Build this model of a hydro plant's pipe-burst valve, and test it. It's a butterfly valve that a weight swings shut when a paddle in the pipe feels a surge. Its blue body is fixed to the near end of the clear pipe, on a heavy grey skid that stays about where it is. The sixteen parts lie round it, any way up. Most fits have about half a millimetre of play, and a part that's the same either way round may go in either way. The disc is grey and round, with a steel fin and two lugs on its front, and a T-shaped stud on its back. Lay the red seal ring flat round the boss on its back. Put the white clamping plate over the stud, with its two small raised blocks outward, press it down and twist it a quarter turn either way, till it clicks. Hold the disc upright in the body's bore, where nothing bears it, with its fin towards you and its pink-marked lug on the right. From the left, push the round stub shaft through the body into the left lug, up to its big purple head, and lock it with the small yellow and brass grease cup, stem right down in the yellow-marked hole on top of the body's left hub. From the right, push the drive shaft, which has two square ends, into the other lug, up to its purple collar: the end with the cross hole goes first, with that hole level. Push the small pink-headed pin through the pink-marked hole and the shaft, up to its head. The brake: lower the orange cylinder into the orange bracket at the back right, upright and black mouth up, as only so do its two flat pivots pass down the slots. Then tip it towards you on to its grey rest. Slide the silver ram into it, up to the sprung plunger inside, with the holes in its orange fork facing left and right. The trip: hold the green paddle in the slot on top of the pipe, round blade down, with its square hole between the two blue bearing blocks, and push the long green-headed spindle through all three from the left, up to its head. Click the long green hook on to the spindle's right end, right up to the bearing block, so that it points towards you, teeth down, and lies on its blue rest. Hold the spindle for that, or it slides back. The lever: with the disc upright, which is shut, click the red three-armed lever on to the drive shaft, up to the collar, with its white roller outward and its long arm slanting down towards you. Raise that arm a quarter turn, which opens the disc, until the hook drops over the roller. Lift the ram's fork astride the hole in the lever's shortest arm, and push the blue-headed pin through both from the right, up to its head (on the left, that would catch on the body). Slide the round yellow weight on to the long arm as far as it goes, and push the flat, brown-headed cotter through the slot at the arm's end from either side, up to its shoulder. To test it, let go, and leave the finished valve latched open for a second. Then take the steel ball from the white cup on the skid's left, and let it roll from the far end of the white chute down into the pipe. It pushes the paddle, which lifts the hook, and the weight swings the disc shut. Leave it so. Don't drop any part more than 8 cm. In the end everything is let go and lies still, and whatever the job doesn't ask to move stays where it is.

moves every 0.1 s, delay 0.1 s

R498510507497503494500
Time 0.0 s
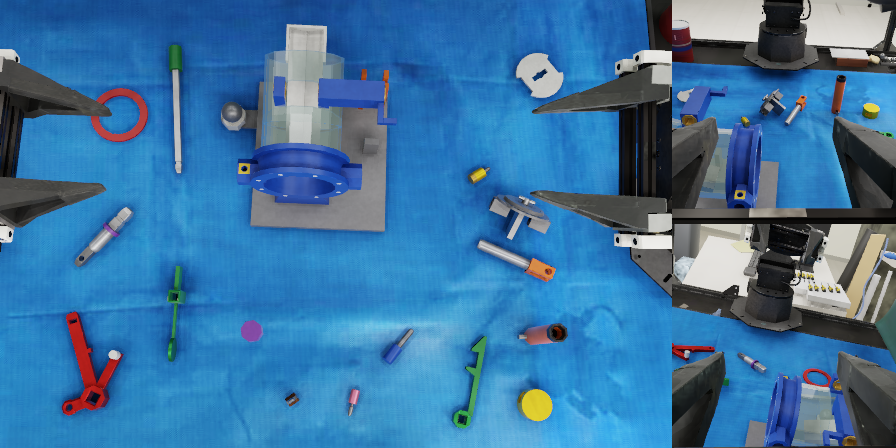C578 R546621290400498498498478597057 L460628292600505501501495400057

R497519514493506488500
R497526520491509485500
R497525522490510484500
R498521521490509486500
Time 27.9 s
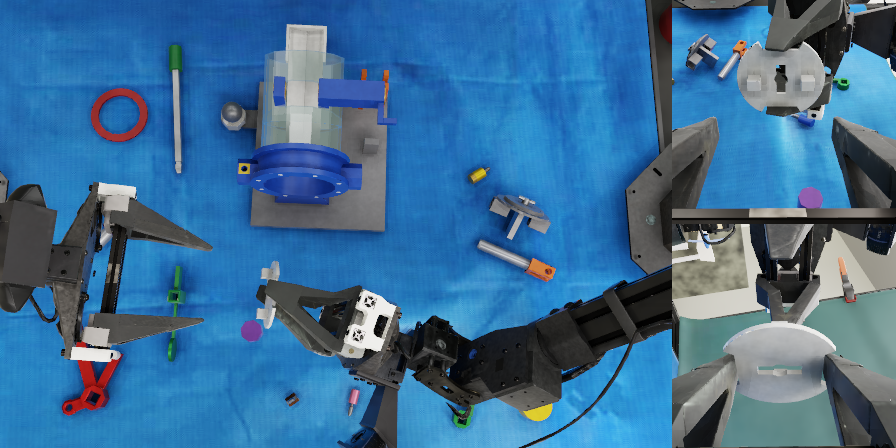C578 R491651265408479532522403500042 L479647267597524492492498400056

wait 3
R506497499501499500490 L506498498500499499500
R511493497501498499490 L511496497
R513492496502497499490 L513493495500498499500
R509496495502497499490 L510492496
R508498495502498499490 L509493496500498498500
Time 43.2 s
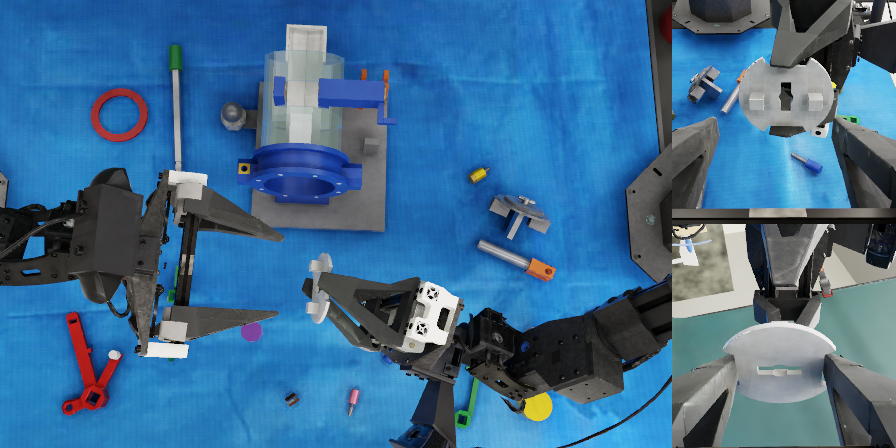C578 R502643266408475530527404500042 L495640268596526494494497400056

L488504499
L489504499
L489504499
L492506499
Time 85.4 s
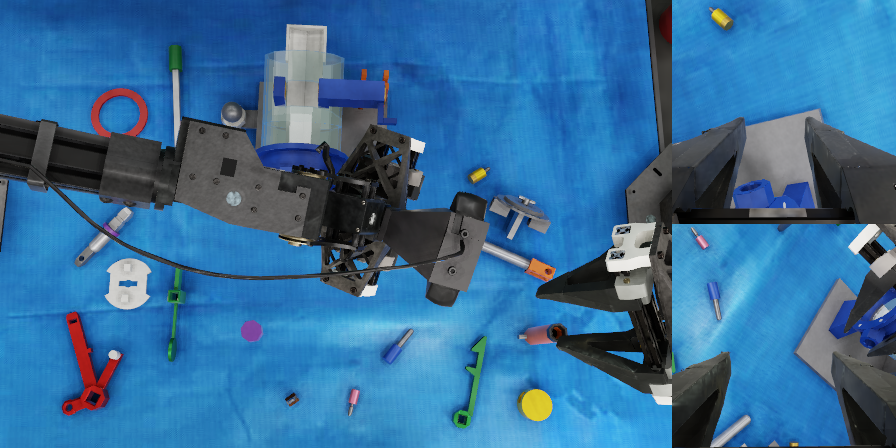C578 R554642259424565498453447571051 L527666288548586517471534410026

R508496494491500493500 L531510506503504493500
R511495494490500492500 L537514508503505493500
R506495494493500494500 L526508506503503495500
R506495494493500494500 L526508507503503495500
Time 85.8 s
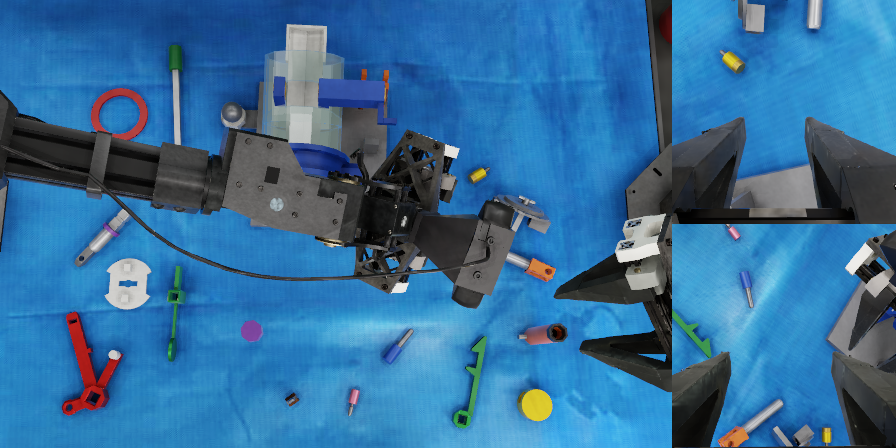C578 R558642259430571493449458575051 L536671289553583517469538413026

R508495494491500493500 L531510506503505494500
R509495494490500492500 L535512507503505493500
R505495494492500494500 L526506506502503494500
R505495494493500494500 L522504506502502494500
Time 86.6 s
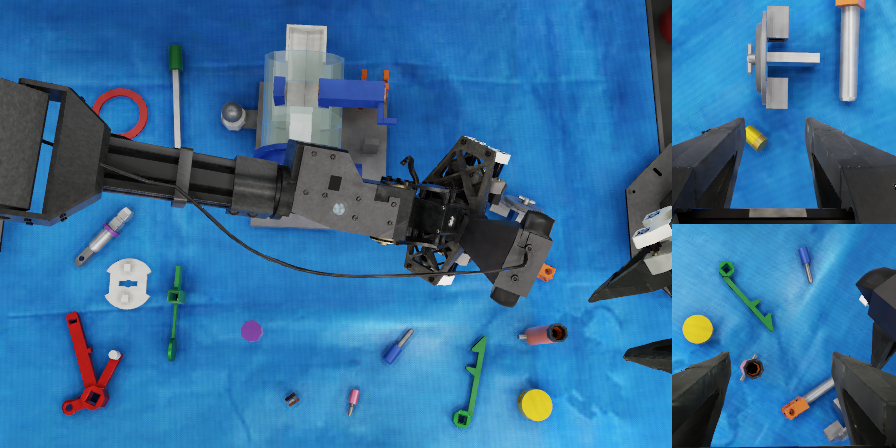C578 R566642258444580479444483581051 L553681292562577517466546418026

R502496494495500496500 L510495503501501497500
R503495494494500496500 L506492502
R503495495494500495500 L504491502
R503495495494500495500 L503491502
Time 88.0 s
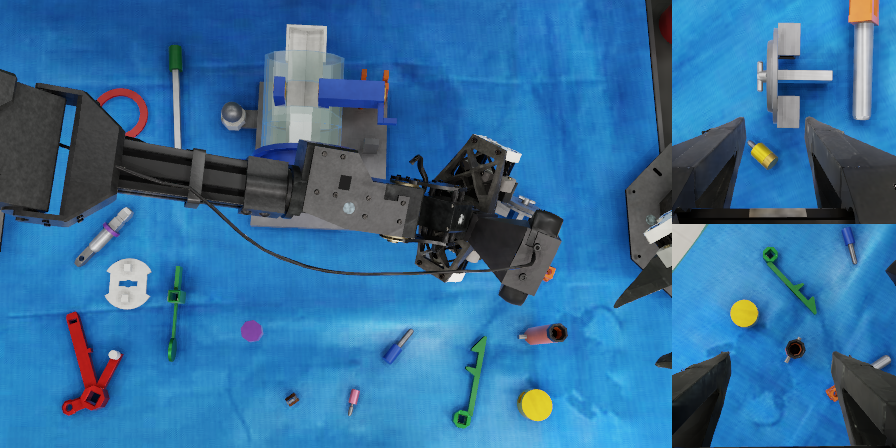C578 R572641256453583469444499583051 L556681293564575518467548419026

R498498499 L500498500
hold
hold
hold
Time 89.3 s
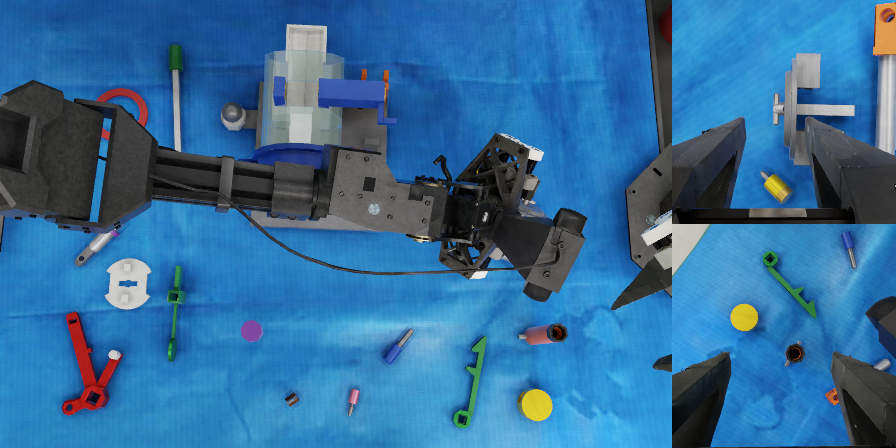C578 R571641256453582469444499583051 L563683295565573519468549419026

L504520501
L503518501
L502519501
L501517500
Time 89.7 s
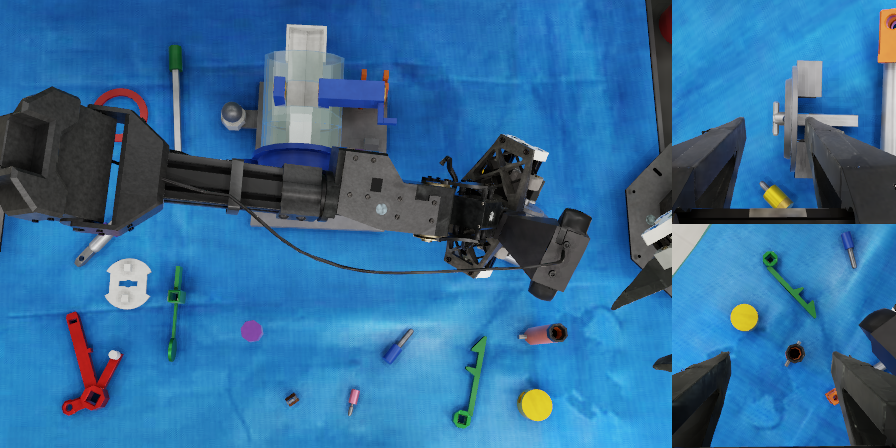C578 R571641256453582469444499583051 L565685295565573519468549419026

L499516500
L498515501
L498515499
L498515500501500502475
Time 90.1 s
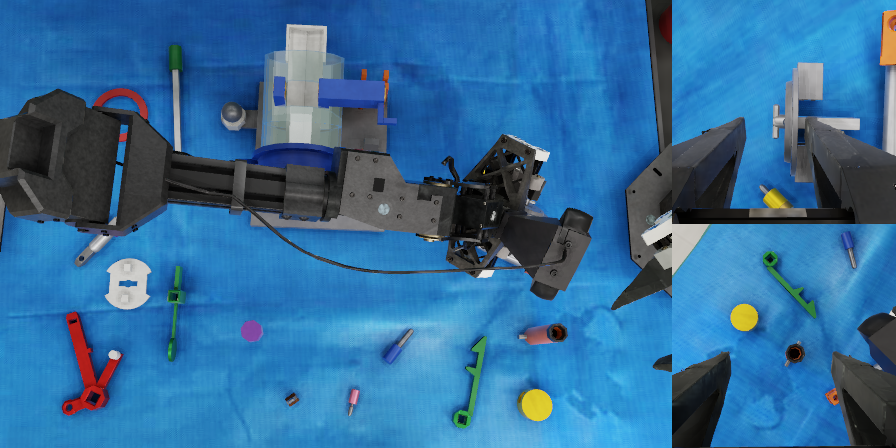C578 R571641256453582469444499583051 L565686295565573519468549419026

L498515499500500502475
L498512499500500502487
L498509500
L498509499
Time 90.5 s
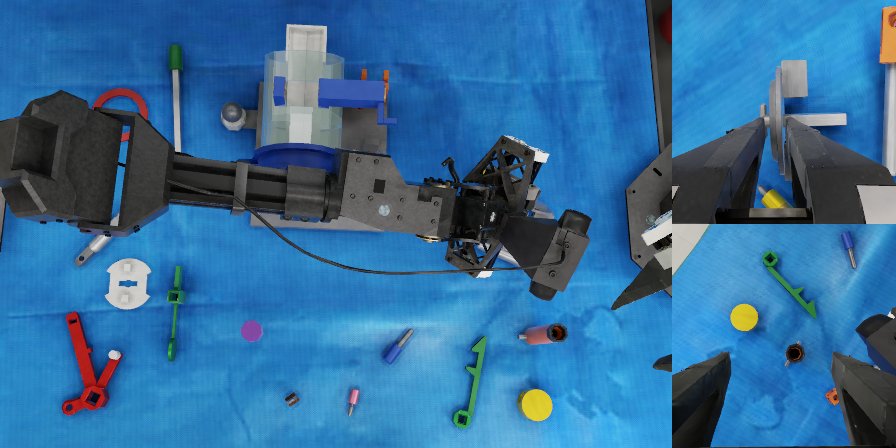C578 R571641256453582469444499583051 L565687296565573519468550420005

L498508499
L498508500
L498508500
L497508500
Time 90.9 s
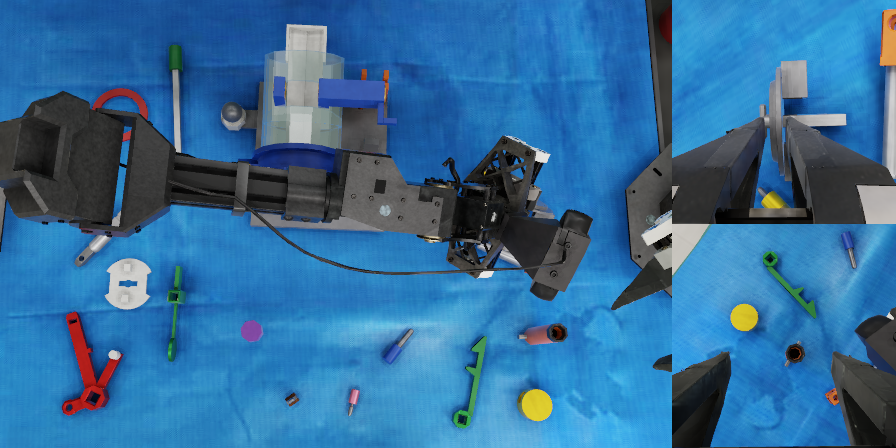C578 R571641256453582469444499583051 L565687295565573519468550419005

L497508500
L497509500
L497507500
L497509500
L497509500
L497507500
L497507500
L497507500
L497509500
L497509500
L497507500
L497507500
L495493499500499502496
L493478498499497501496
L483470495496490500496
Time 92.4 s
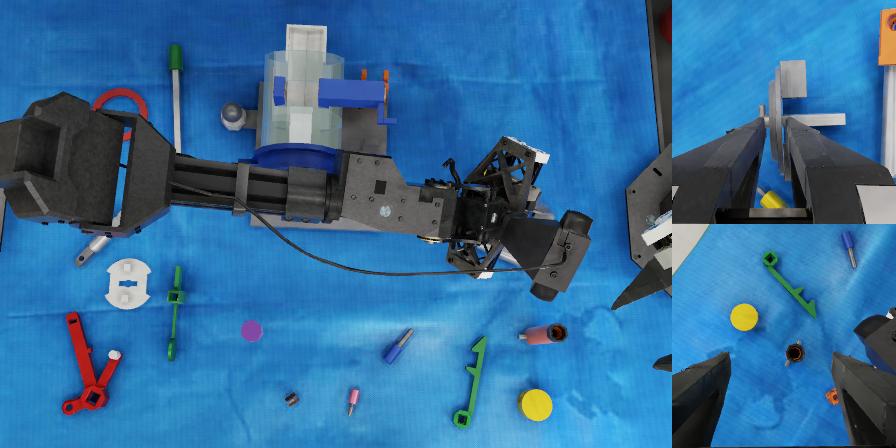C578 R571641256453582469444499583050 L565687295564574520468549419004

L476462491494484497500
L474456485494483495500
L474450481495483493500
L474449481495483493499
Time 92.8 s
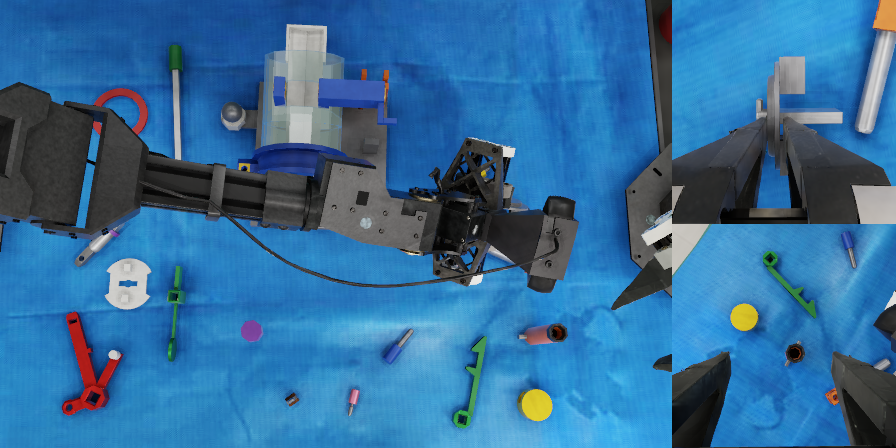C578 R571641256453582469444499583050 L555683294558577527486541410003

L473450483495482493499
L472452485495482493499
L472454486495482494499
L472454486494482494499
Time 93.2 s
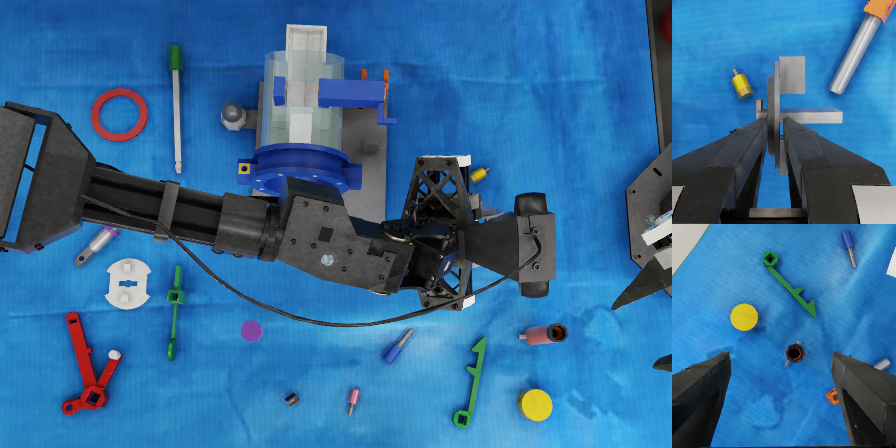C578 R571641256453582469444499583050 L545674289553577535511534407003

L471455487494482494499
R488499502499506504500 L471455486495482493499
R476498503499511508500 L470457485495482494499
R468498504498515511500 L470458485495482494499
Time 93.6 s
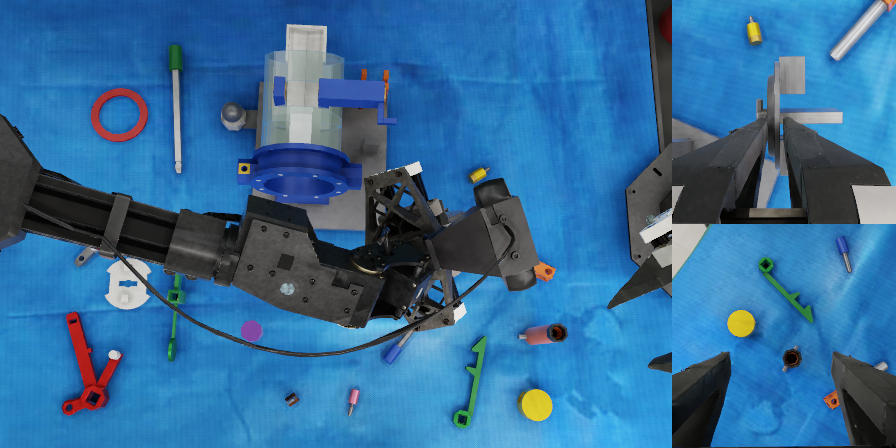C578 R570640256451582469446499584050 L536666285547578540533527409003

R467500504499515512500 L470459487494482494499
R467502503500515512500 L470459487494482494499
R468504504500514512500 L469460487494481495499
R468503504501514512500 L468461486494481495499
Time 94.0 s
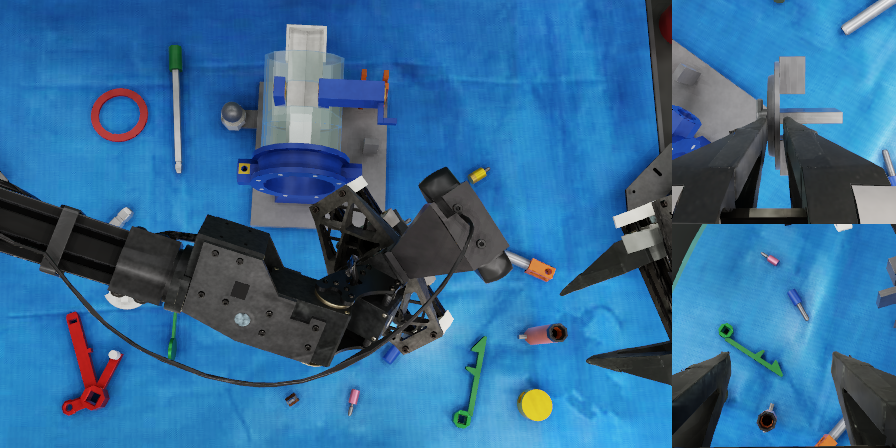C578 R556638258432571480468496595050 L525656280539580545558517420003

R468502505501514513500 L469461485494482494499
R468502504501514513500 L470459486494482494499
R468501504501514513500 L470460487493481494499
R468501504502514512474 L470460487493481494499
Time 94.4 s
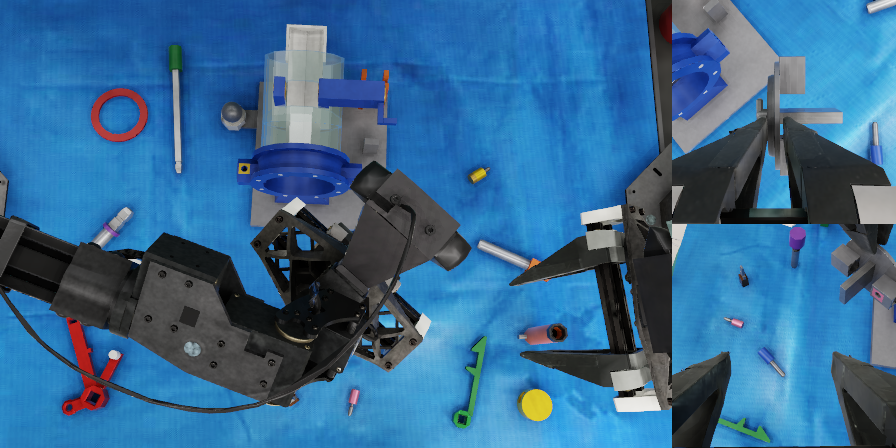C578 R544638259420559494489496599050 L514648275529583547577509436003

R467499505502514513474 L469460487493481494499
R467495504501514513486 L470462487494482494499
R468494504501513513500 L471463487494483494499
R478493502502508510500 L481471491496489495499
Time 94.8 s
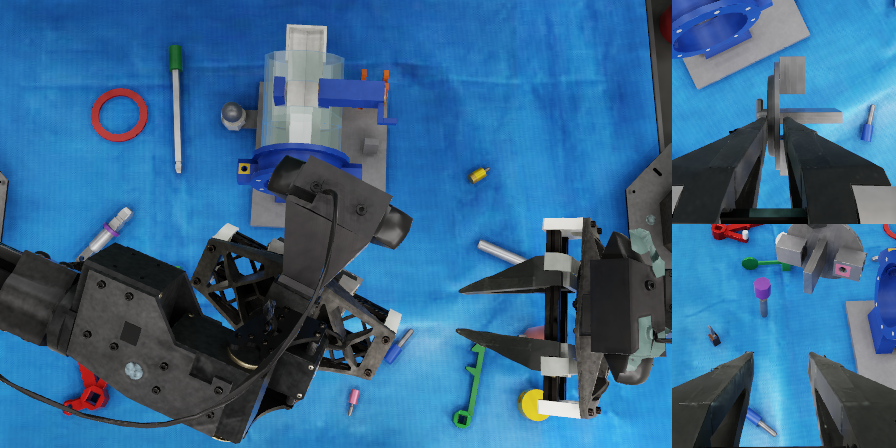C578 R532639261413548509509497600025 L503640271521586547590501457003

R481493503502508509500 L491479496498496496499
R480492503501509509500 L497485499500499497499
R481493504500510509500 L499486501500500497499
R487493504500507507500 L499487500500500497499
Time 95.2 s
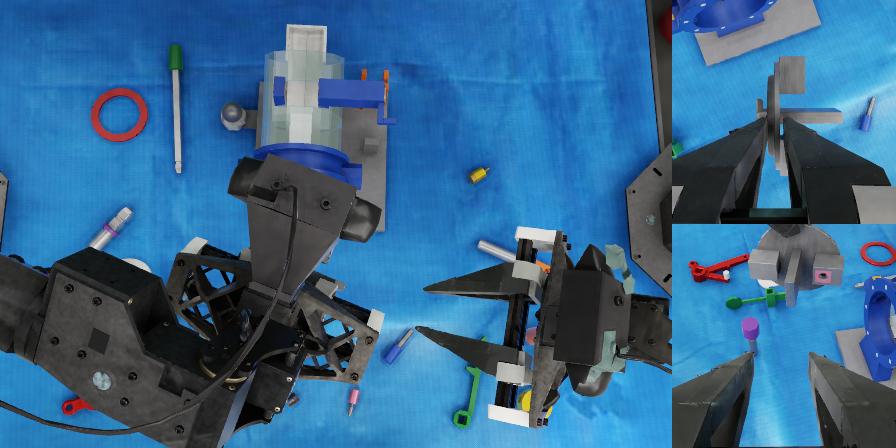C578 R525638261411541518519498598025 L500637269519587546593499463003

R490493503501506506500 L499487501501500497499
R490492503500505506500 L499490501501500497498
R490493504500505506500 L499493500
R491493504500505506500 L500497499
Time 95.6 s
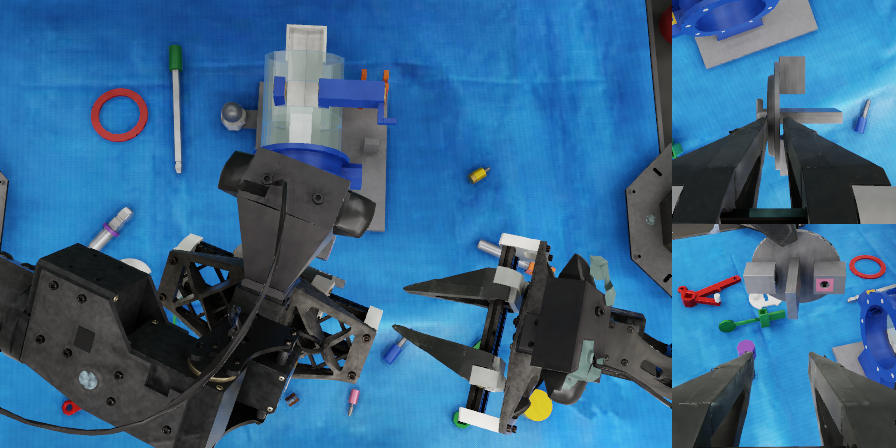C578 R520638261410535525527501596025 L500634269521586546593497464003

R492492505501505505500
R492492505501505505500
R492492505500505505500
R495493505500504504500
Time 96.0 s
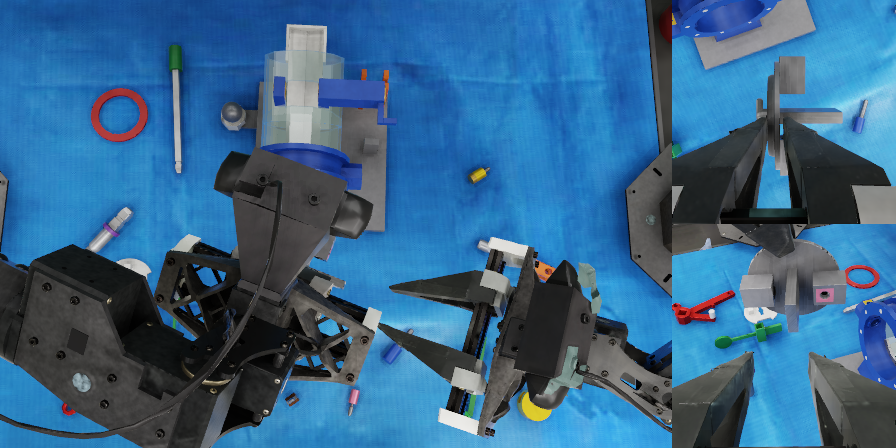C578 R517638262410532529531502595025 L500633269521586546593497463003

R498493504500502503500
R500492503500501503500
R501493503
R501493503
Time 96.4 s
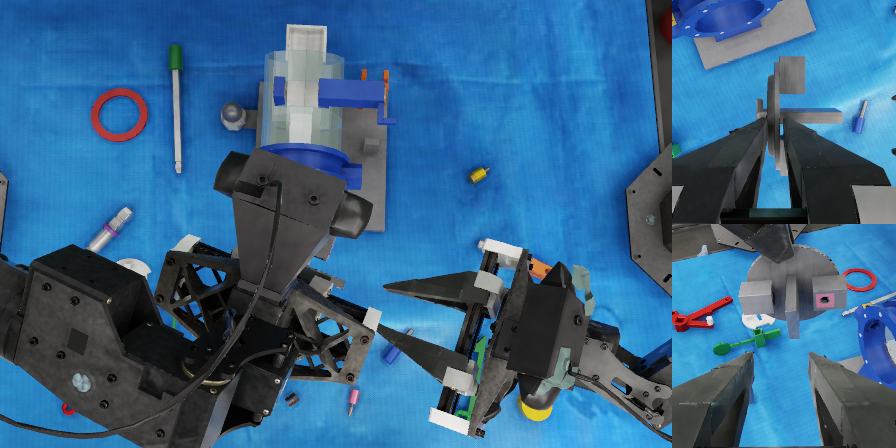C578 R516638262410531531533502594025 L500633269521586546593497464003

R501493504
R501494503
R501495502
R501496502
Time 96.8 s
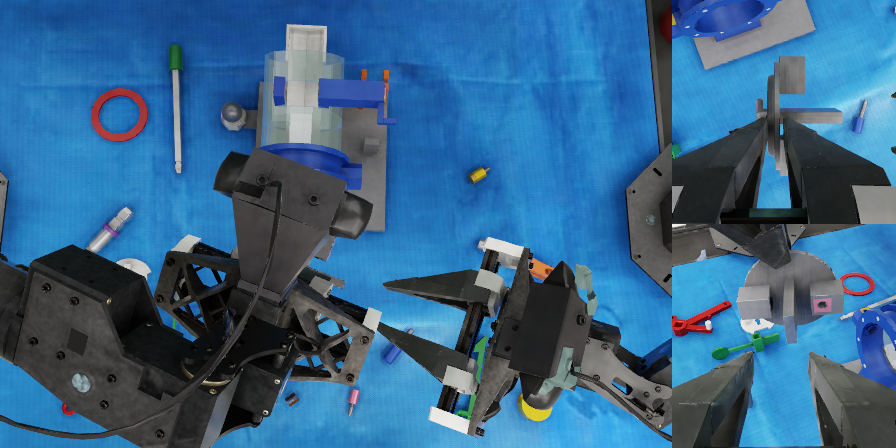C578 R516637262410530531533502594025 L500633269521586546593497463003

R501497501
hold
hold
hold
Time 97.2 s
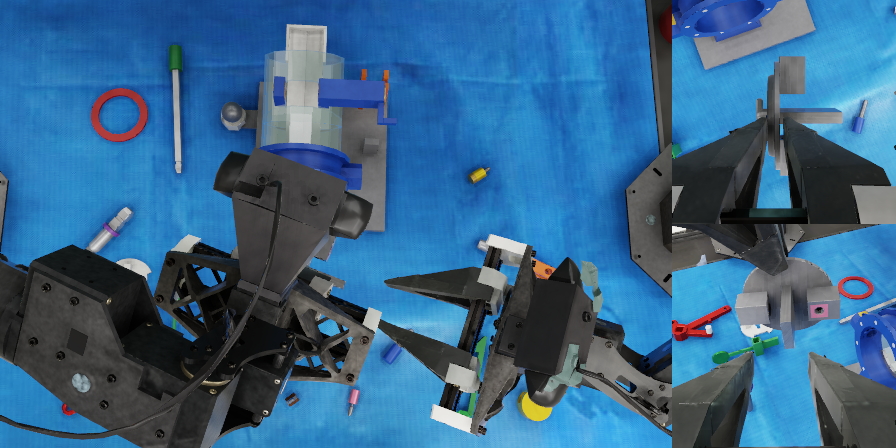C578 R516636263410529531534503594025 L500633269521586546593497464003

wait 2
R493505505505501499500
R487509508509502499500
R486510508509502499500
R485507505507501499500
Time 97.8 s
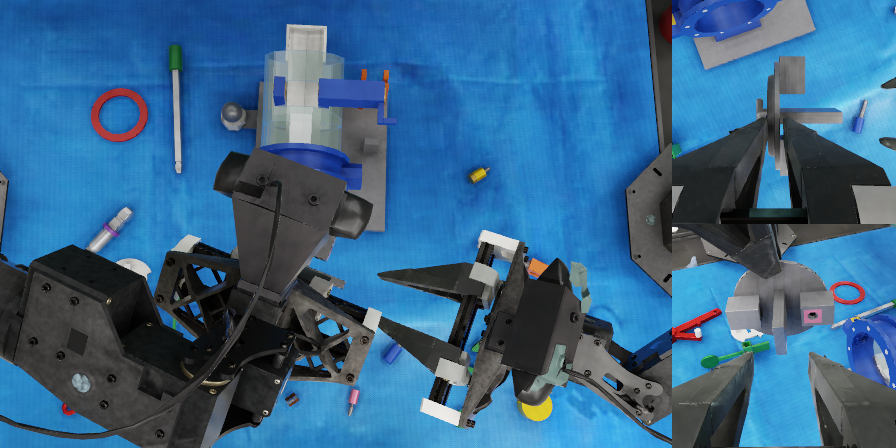C578 R514638265410528534535498594025 L500633269521586546593497464003

R486506503505500499500
R487506502503500499500
R489506502
R489505501
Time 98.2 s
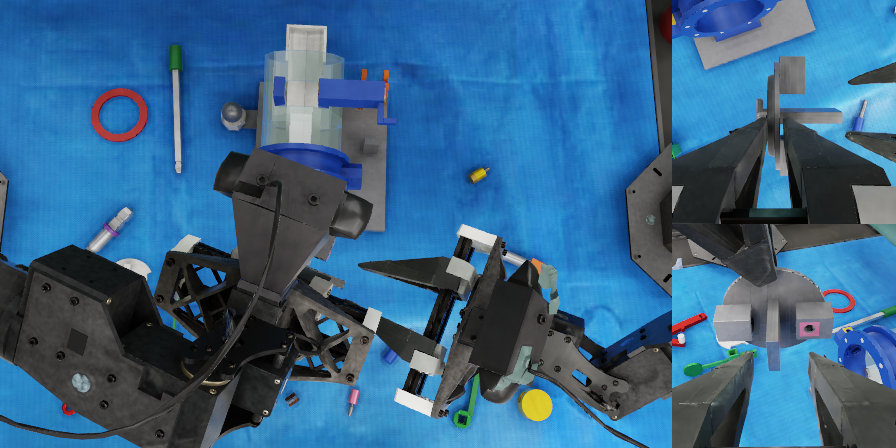C578 R510639267411526537536494593025 L500633269521586546593497464003

R490504501
R491504501
R492503500
R493503499
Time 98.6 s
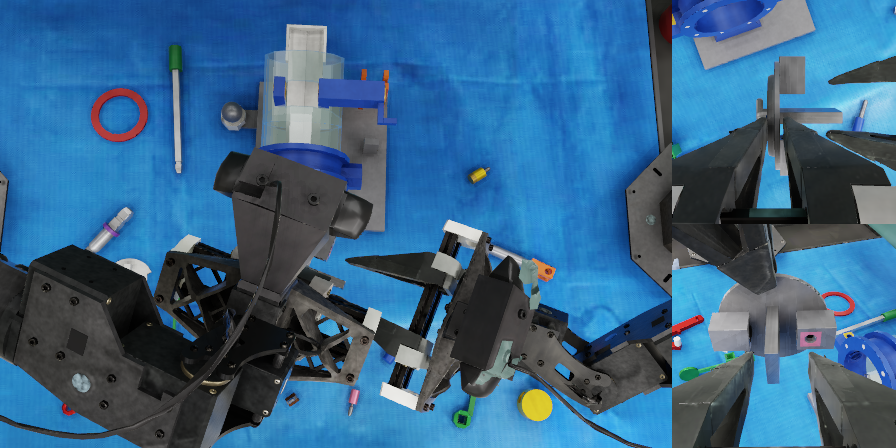C578 R508640268411526537536493593025 L500633269521586546593497464003

R495503499
R496503499
R497502498
R497502498
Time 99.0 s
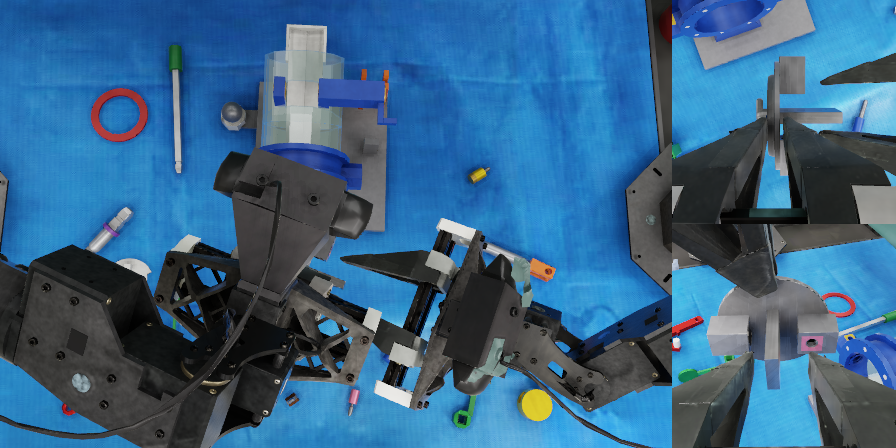C578 R507640268411526537536493593025 L500633269521586546593497464003

R497502498501499500475
R498502499501500500475
R499501499500500500489
R500501500500500500494
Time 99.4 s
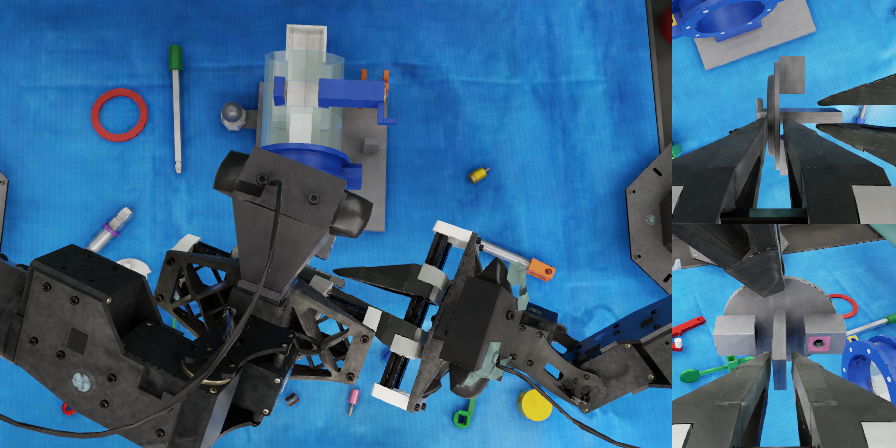C578 R506641268411526536536492593007 L500633269521586546593497464003

R500501500500500500494
R500501500500500500494
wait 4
L500500500500500500514
L500500500500501500509
L500500500500500500506
hold
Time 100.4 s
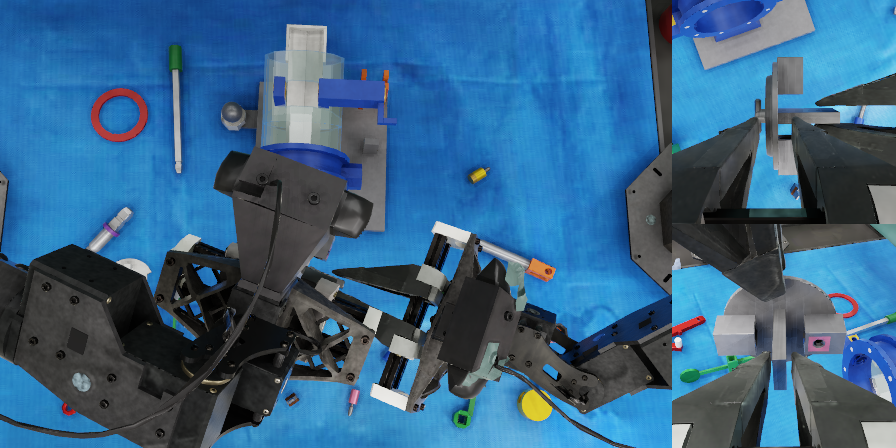C578 R506641267411526536536493593007 L500633269521586546593496464012

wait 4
L497491496
L495483491
L494478487
L494477486
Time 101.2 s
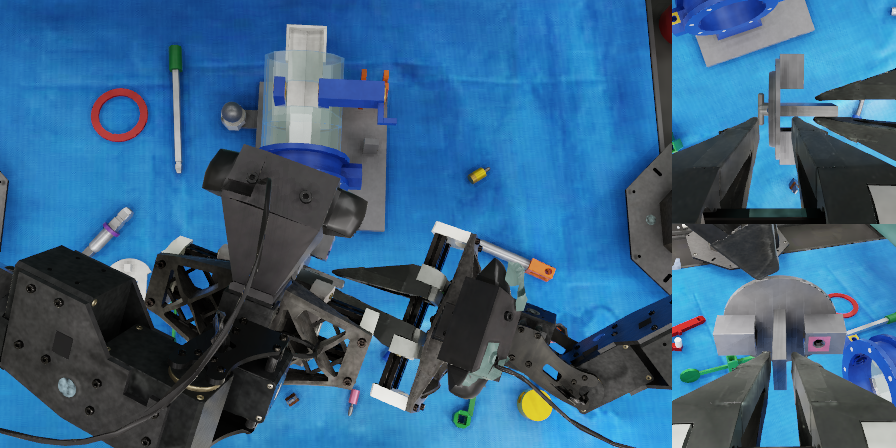C578 R506641267411526536536493593007 L499629268522586546593496465012

L497488490
L499498495
L501504498
L502504499
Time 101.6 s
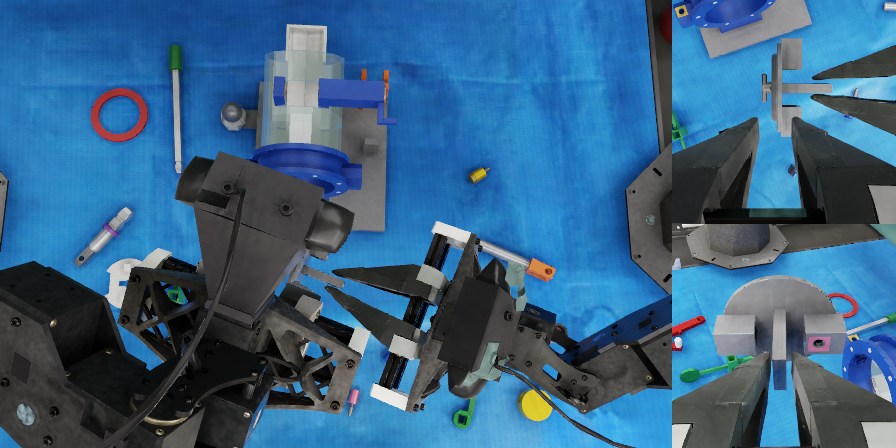C578 R506641267411526536536493593007 L497623265522586546593495464012

L502505499
L501505499
L501504499
L500502499
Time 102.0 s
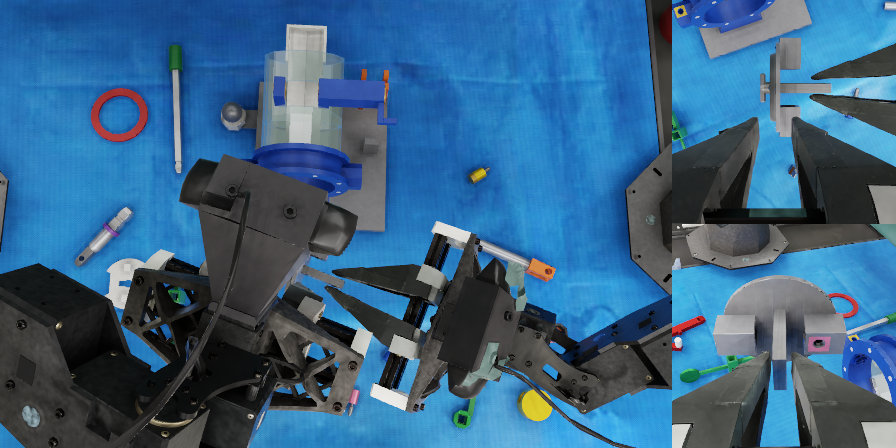C578 R506641267411526536536493593007 L497624265522586546593496464012

hold
hold
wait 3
L491502505501507500500
L481502511501513500500
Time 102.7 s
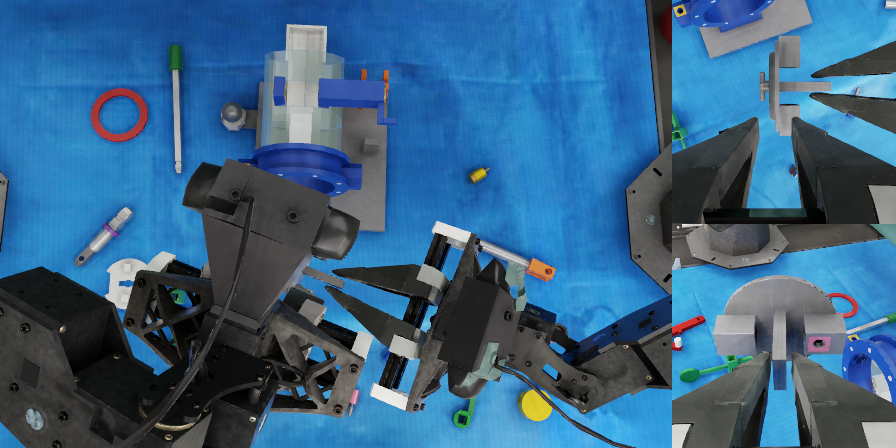C578 R506641267411526536536492593007 L498624265521586546593496464012

L473498515500518498500
L470497517499519498500
R494490495499495495494 L470499517499519498500
R488480489498490491494 L470501517500518498500
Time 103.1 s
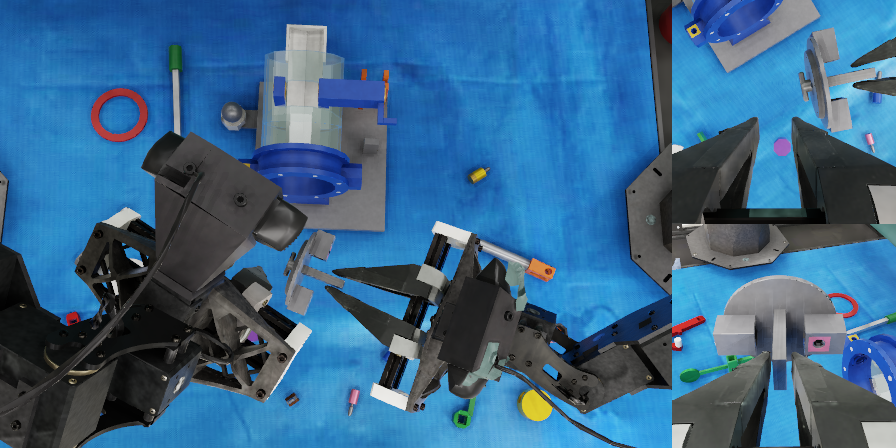C578 R506641267411527536535491593007 L489626269531585542582498443012

R481473487497485491494 L471502518500518499500
R478473488497482493494 L471503518500518499500
R477477491498480496494 L471503519500518499500
R477480493498480499494 L471504520500517499500
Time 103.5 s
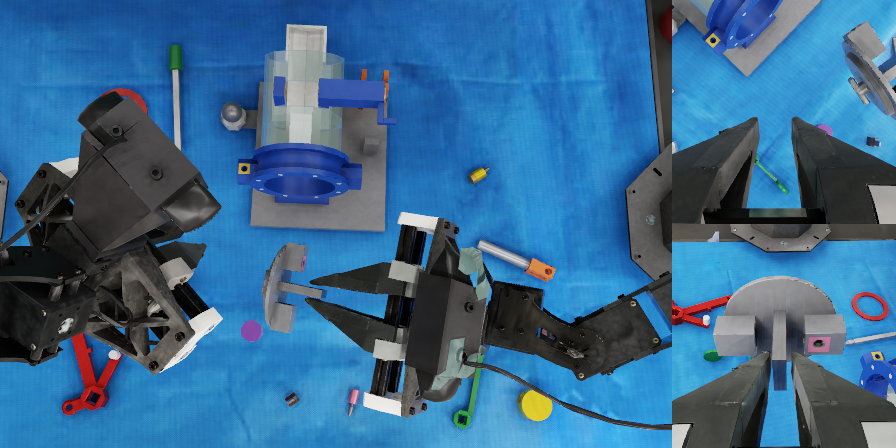C578 R501636264410539519515486598007 L478626274541585533565498424012

R477482496499479502494 L472504518500517499500
R476484498500479503494 L473505518500516499500
R476487500499480505494 L478515521498508502516
R474491500498481506494 L482526525496501505516
